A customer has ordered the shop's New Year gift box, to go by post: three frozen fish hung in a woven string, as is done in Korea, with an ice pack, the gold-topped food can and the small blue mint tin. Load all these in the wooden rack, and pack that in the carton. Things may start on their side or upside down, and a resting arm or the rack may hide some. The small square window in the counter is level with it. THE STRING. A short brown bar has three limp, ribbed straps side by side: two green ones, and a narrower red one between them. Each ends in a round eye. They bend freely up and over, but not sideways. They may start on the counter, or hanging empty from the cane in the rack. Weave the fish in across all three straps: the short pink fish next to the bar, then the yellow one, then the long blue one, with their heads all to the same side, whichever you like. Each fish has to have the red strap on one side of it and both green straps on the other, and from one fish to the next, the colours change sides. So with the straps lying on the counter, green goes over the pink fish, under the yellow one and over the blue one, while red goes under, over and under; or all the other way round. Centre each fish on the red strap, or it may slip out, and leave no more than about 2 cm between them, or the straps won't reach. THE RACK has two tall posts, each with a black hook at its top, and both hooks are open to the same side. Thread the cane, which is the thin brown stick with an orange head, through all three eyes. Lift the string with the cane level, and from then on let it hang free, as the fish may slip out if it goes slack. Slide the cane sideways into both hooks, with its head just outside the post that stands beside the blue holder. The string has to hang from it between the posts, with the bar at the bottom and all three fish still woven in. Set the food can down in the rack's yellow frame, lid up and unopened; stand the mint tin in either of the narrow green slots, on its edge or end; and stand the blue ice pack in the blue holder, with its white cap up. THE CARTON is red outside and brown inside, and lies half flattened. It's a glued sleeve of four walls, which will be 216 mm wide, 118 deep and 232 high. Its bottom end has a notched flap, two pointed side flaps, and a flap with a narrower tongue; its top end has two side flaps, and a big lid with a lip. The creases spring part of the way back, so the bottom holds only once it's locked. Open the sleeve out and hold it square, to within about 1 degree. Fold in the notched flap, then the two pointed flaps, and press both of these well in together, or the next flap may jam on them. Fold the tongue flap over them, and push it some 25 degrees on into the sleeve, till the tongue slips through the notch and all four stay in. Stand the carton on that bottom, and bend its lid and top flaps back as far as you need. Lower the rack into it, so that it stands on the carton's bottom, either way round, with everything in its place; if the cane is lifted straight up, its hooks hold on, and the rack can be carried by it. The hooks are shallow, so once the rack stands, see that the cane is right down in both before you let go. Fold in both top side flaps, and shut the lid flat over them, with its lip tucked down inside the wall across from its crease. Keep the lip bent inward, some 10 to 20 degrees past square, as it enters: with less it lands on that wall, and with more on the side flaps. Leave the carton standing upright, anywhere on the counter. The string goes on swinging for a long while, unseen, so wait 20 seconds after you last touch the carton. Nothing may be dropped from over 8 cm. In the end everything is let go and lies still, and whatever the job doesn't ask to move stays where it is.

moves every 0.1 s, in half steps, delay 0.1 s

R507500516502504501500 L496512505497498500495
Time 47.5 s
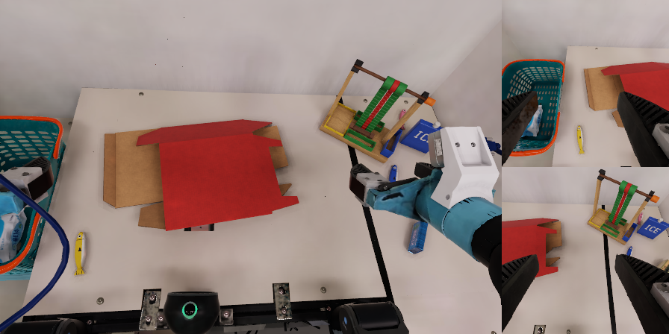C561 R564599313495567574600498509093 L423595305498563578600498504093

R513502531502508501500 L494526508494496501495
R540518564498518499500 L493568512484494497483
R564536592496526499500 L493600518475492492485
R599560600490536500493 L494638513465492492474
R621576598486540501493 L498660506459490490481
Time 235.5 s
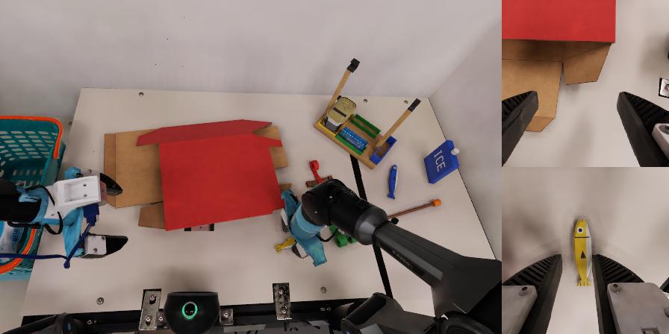C561 R540672302499600500540501408035 L446655308558580518525505403092

R504506495
R501504498
R503504497
R504502498
R504502498
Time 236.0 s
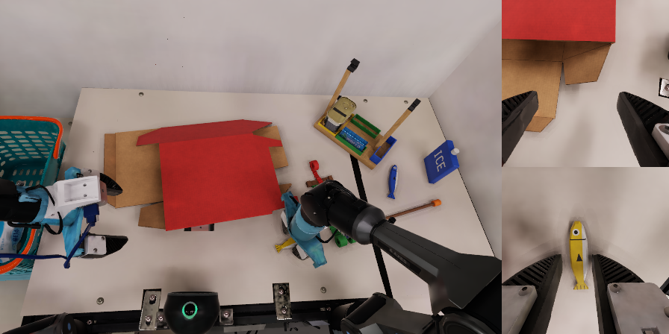C561 R541673302500600500540500408035 L446655308558580518525505403092

R503502497
R503502497
R503502497
R503502497
R503502497
R504502498
R504502498
R503502497
R503502497
R503502497
R503502497
R503502497
R504502498
R504502498
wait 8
R499500502500500500465
R499500502500500500465
R499500502500500500479
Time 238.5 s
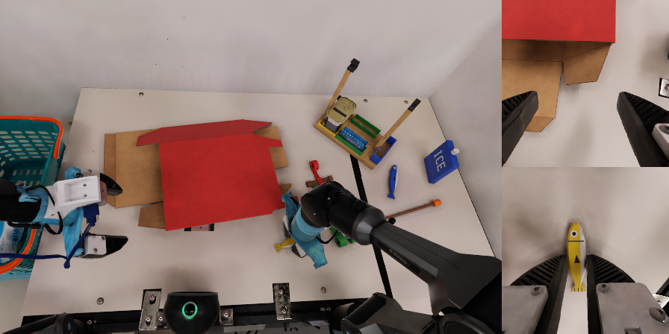C561 R541674301500600500540499408021 L446655308558580518525505403092

R500500500500500500480
R500500500500500500480
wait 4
R506482489497500497490
R512466479491500495490
R511442496497500500490
R503422521505502507490
R524432556515504513490
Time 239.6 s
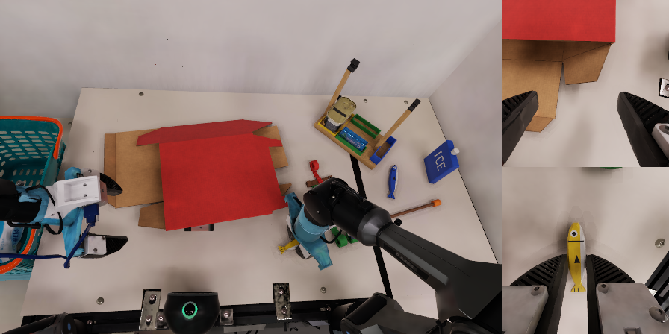C561 R543669300502600498540497408021 L446655308558580518525505403092

R551450576520508517490
R581466590524508515490
R598470602528508513490
R591470596528506507490
R582474583524504502490
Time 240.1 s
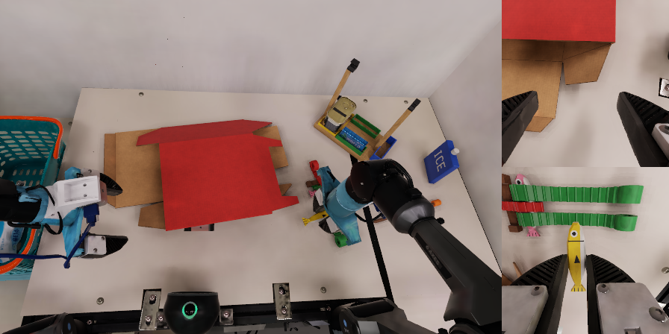C561 R558661315495599510532511406021 L446655308558580518525505403092

R558482556516502500490
R539488535510500500490
R516492521506498502490
R506492515
R499492514
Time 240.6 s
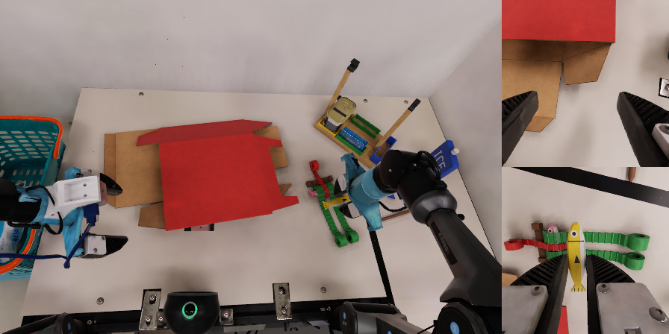C561 R568659323495598517531518407021 L446655308558580518525505403092

R497492513
R497492513
R497492513
R497492513
R497492513
R498492509
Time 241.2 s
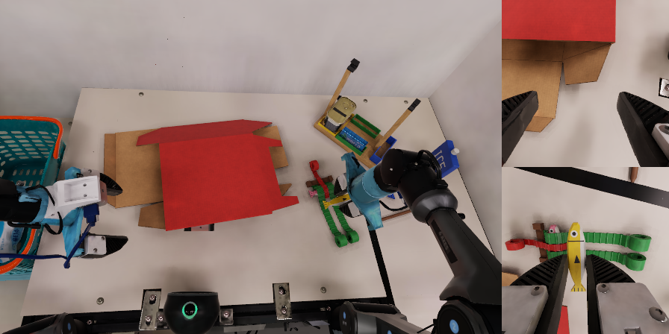C561 R568659324495598518531519407021 L446655308558580518525505403092

R499496504
hold
hold
R498504519512502502490
R495510535522504505490
R497530529526504506490
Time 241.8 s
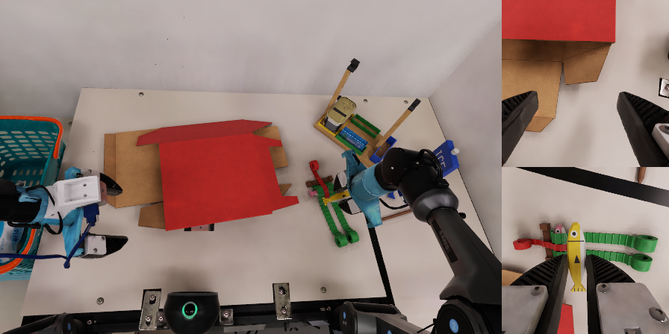C561 R568659326494597522531523408021 L446655308558580518525505403092

R499548514523502506490
R497550497513500503490
R496544489506496502490
R496536486499496502490
R496534483494496501490
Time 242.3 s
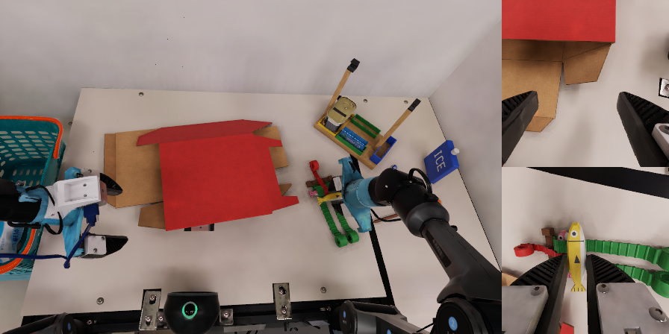C561 R567667329491594533529534411021 L446655308558580518525505403092

R497524485493498499490
R499516489
R496508492
R496506492
R498506493
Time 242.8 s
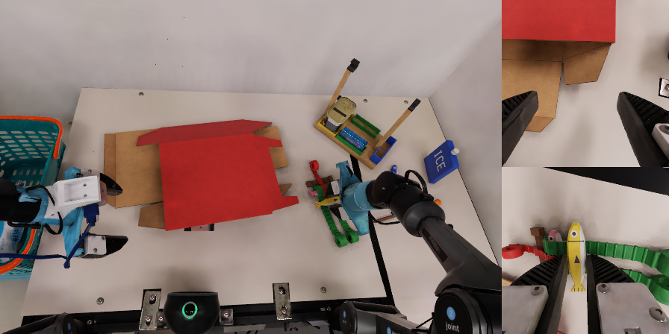C561 R567670327490595531530533410021 L446655308558580518525505403092

R498506493
R499506492
R499506492
R498506493
R498506493
R498506493
R498506493
R499506492
R498506493
R498506493
R498506493
R499506492
R499506492
R498506493497500500514
R499504494499500502510
R499504494499500502507
R498506493
R498506493
R499504494
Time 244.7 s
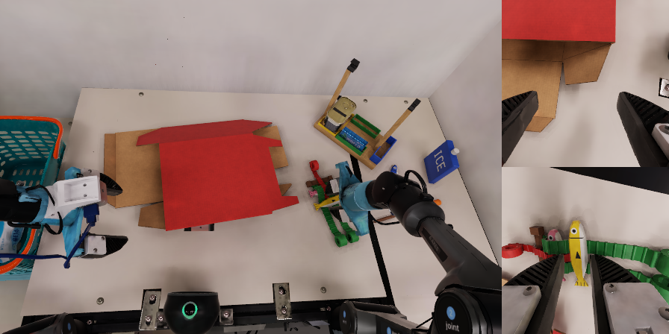C561 R567670327490595531530533410030 L446655308558580518525505403092

R499504494
R499504494
R499504494
R499504494
R499504494
R499504494
R499504494
R500502497
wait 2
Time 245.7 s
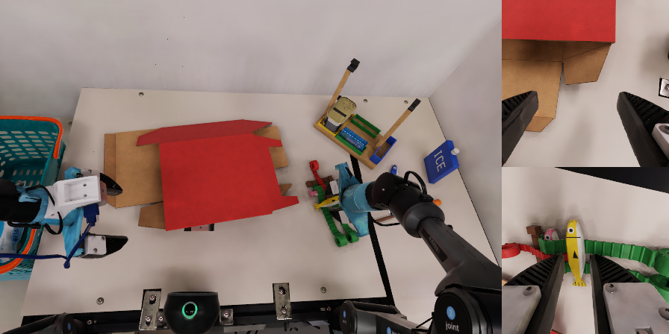C561 R567671327490595530530532410030 L446655308558580518525505403092

hold
R498490483493498499500
R497478466487496500500
R501446462490498500500
R507418470
R512426482508476491517
R515444491517450480517
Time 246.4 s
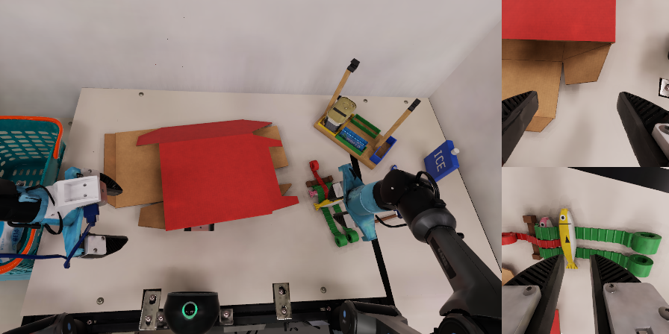C561 R566663321488596525532528410033 L446655308558580518525505403092

R515464482520416470529
R516472469522394464521
R516488456520384460511
R511498452519382458500
R510508454518386460500
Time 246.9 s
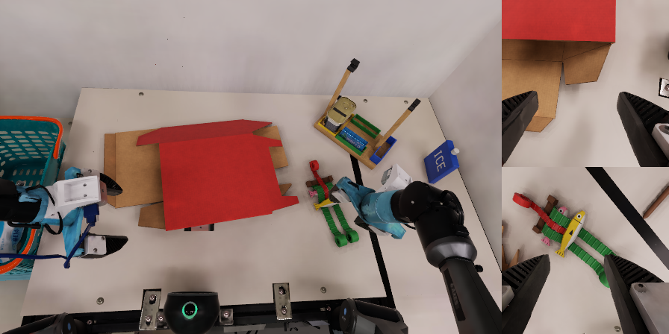C561 R570657317490594532583526451065 L446655308558580518525505403092

R510512456518390463500
R509514461515404466500
R508514465513416469500
R506508474509440476500
R505504481506458484500
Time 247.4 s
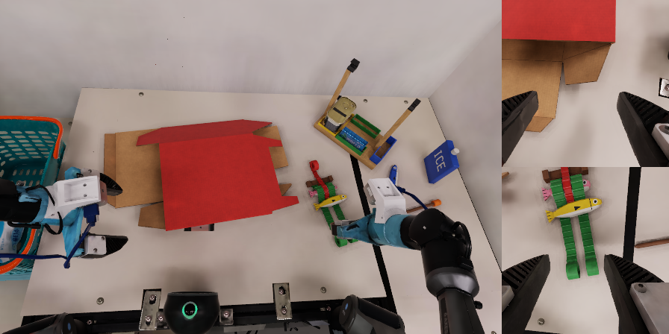C561 R573660309489593534598505519065 L446655308558580518525505403092

R500500490504478493500
R498498496503490497500
R497498497
R497496497
R496496499
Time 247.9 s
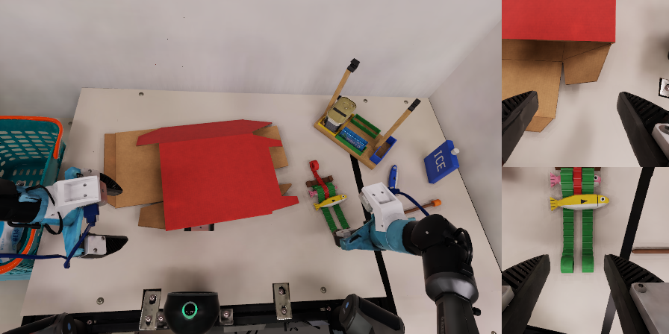C561 R573661307489593534595499532065 L446655308558580518525505403092

R496496499
R496496499
R496496499
R496496499
R496496499
R496498499
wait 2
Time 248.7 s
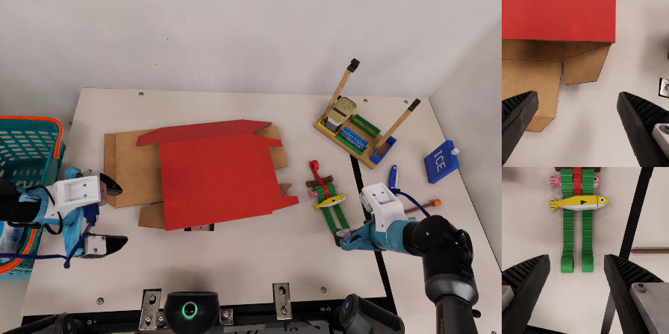C561 R573661307489593535595499532065 L446655308558580518525505403092

hold
R504510508504502498500
R509520518510504498500
R511542515508504496500
R511558512505502497500
R503556497498498499500
R496550486493496502500
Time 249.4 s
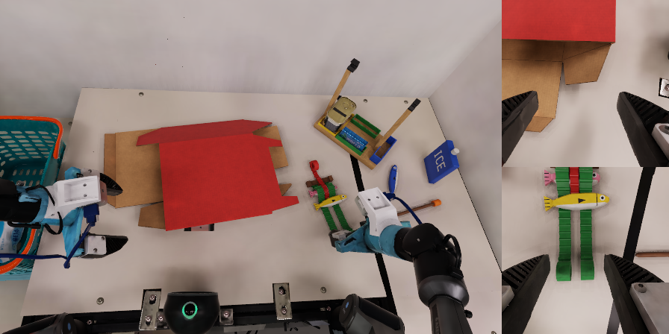C561 R573666308490592539595497530065 L446655308558580518525505403092

R499528489494496501500
R501514496
R506506502
R506504502
R506504502
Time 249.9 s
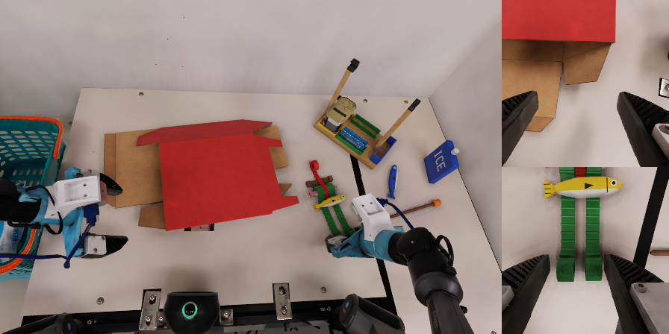C561 R572671307488592536595499532065 L446655308558580518525505403092

R504504501
R504504501
R504504501
R504504501
R506504502
R504502501
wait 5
R502502501500500500475
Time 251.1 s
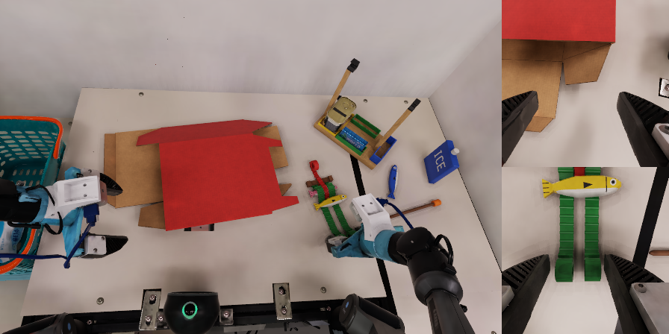C561 R573672307489593536595499532065 L446655308558580518525505403092

R502502501500500500475
R502500501500500500485
R500500500500500500491
R500500500500500500491
R500500500500500500491
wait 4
R496492492494496501490
R493482484487492500490
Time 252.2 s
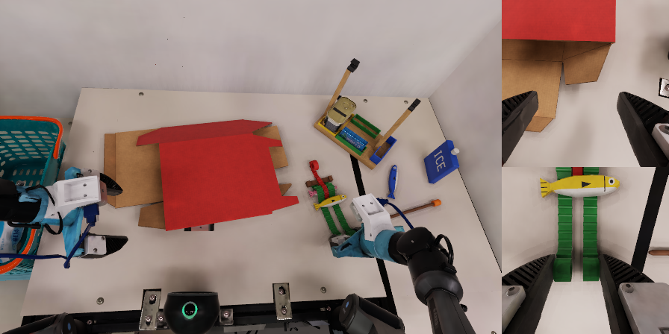C561 R573672307489593536595499532050 L446655308558580518525505403092

R493454502487494497490
R493430521487496494490
R487420557491500495490
R481422583495504496490
R478444593498506496490
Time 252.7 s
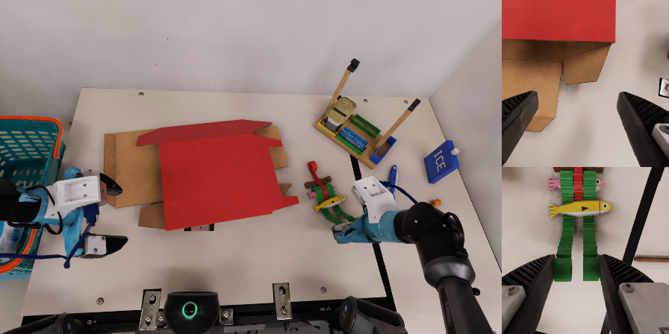C561 R571661312490595530594499535050 L446655308558580518525505403092

R479462591498506496490
R482494578488504493490
R485518571481504489490
R489542551478504489490
R491554536476504491490
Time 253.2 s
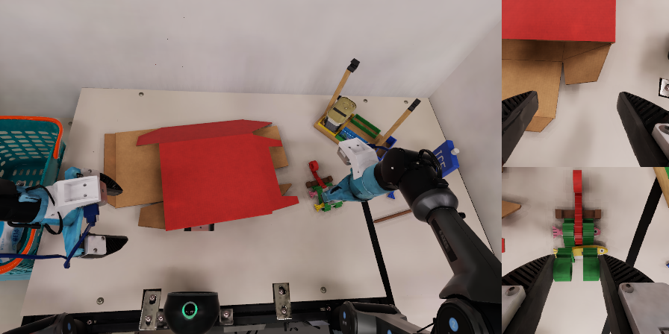C561 R566660329493598521594499533050 L446655308558580518525505403092

R493542521482502493490
R494528513488502495490
R496510507
R497504503
R499500504
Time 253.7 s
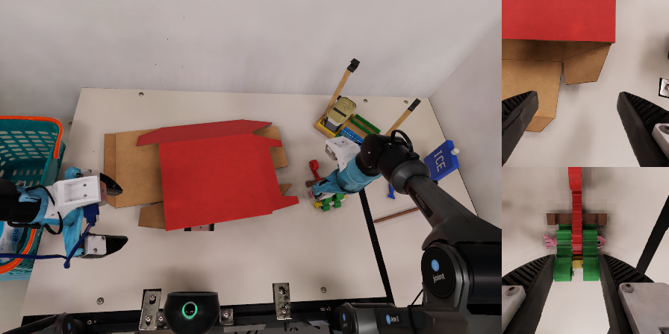C561 R565667331497599510595500532050 L446655308558580518525505403092

R499498504
R497498503
R497498503
hold
hold
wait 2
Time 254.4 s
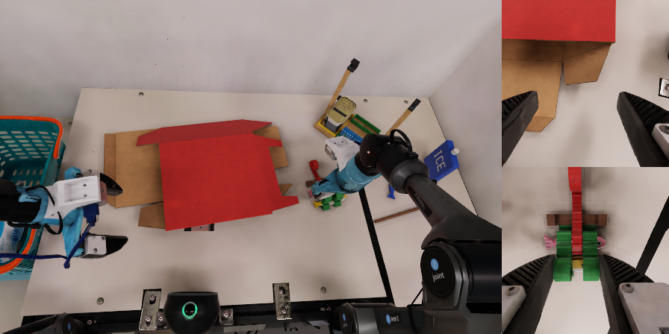C561 R565667332497599510595500531050 L446655308558580518525505403092

hold
hold
R500500500500500500515
R500498500500500500515
R500498500500500500510
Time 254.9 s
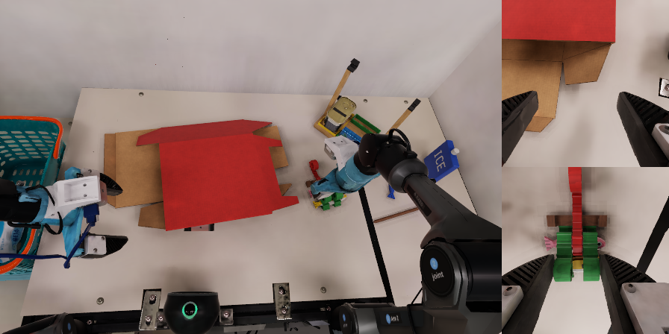C561 R565667332497600509595499532057 L446655308558580518525505403092

hold
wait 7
R500486490497500500500
R500472482492500501500
R497450503499500502491
R493430528507500501491
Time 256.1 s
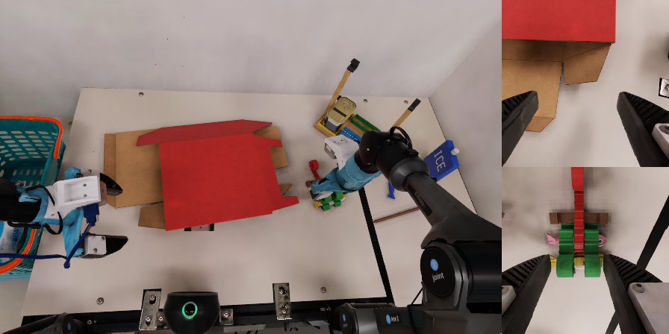C561 R565665331497600507595500532061 L446655308558580518525505403092

R480442572517500504470
R469460604522502505475
R464488603519500505486
R466508594516500506500
R475514565509500505500
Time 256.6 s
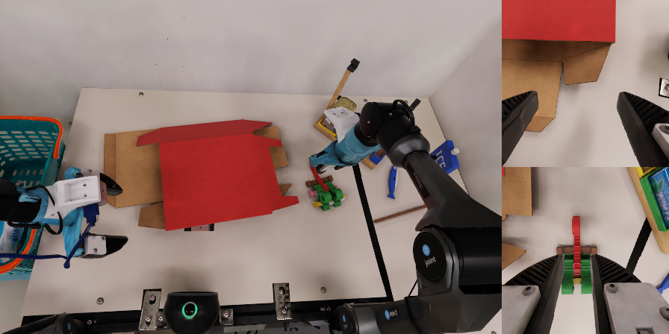C561 R561656346496599517595498532031 L446655308558580518525505403092

R480512543505500504500
R487506523
R490502512
R494500508
R492500506
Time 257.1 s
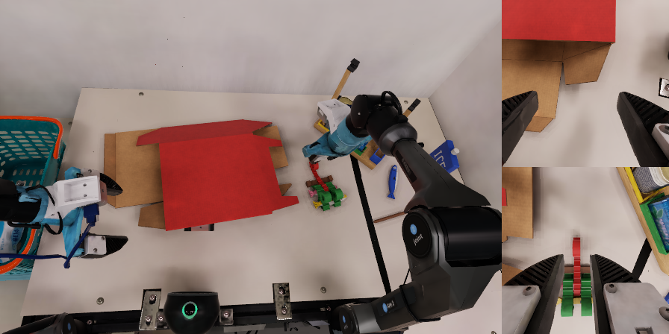C561 R559658352496598518595498532030 L446655308558580518525505403092

R495500506
R495500506
R495500506
R495500506
R495500506
R496500505
R496500505
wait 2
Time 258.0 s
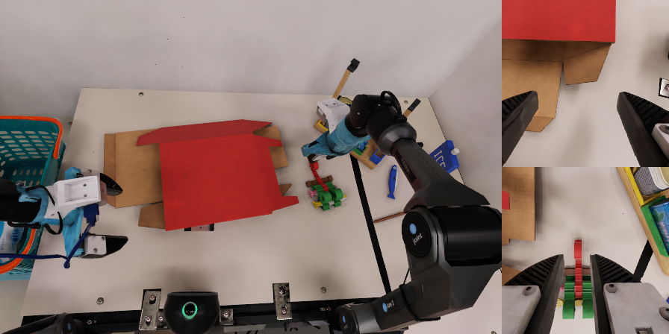C561 R558659353495598519595499532030 L446655308558580518525505403092

hold
R500514510503502500500
R498528519504502501500
R496550517501500498500
R497568510496500499500
R497566495491500498500
R499556486488500498500
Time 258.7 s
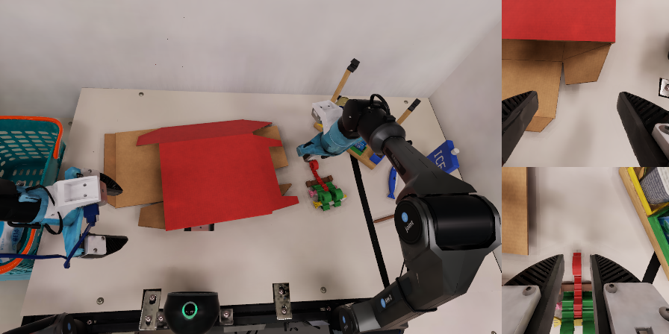C561 R557666357495598520595499531030 L446655308558580518525505403092

R501532486491500498500
R503516490
R503508490
R502506491
R502506491
R502506491
R505506491
R505506491
R504506493
R504506493
R504506493
R504506493
R504504493
R505504494
R504504495
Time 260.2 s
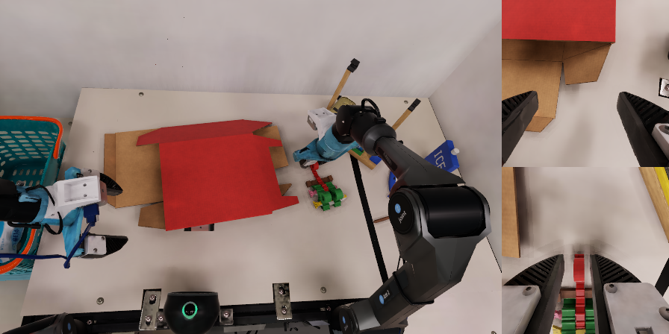C561 R557671356495599516595500531030 L446655308558580518525505403092

R503502497
R503502497
R503502497
R503502497
R503502497
R503502497
R503502497
R503502497
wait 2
R503500500500500500476
R502500501500500500476
R500500500500498500488
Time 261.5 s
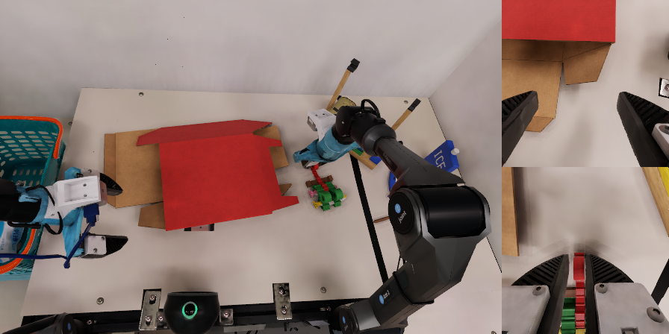C561 R557671355495599516595500531015 L446655308558580518525505403092

R500500500500498500495
R500500500500500500495
R500500500500500500495
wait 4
R502486491
R503472484499500502490
R507436467502500504490
R510406454506500505490
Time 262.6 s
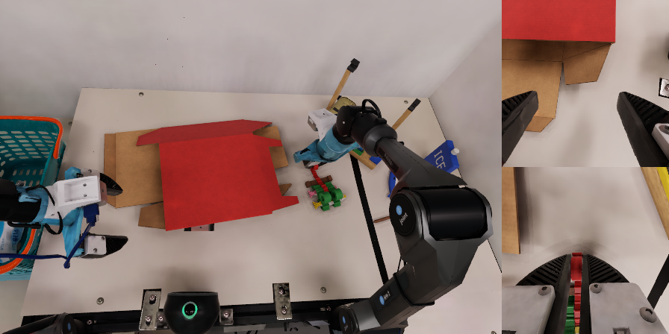C561 R557671355495599516595499531012 L446655308558580518525505403092

R517396436511500506490
R520400423512500507490
R524420411515500507490
R526436402516500508490
R531468396515500507490
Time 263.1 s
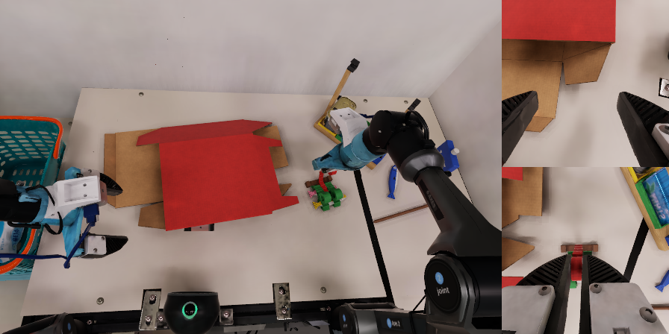C561 R562651340493597525595499531012 L446655308558580518525505403092

R533490395515500507490
R533522403515502504490
R532542417517502504490
R529562436517502501490
R529574449517502498490
